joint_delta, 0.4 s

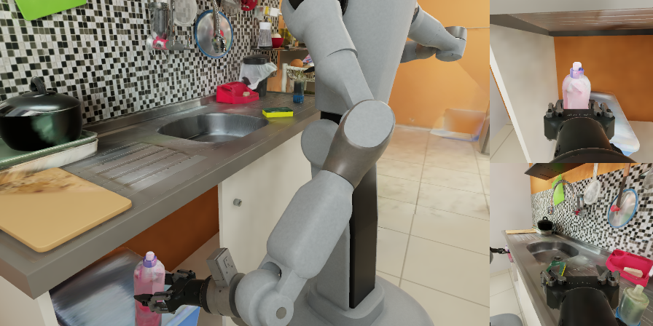R joints -103 23 58 98 55 9 -68, 381 -312 157, 42 88 -23, 91 -41 10, 88. L joints 112 -76 -83 -48 -42 -35 54, 37 678 -204, 88 36 -31, 37 -93 -1, 56. Camera -511 885 304, 69 -62 -37, -67 -74 0

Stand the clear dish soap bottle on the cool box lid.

R520479481439519512475501 L455514525500542539417460
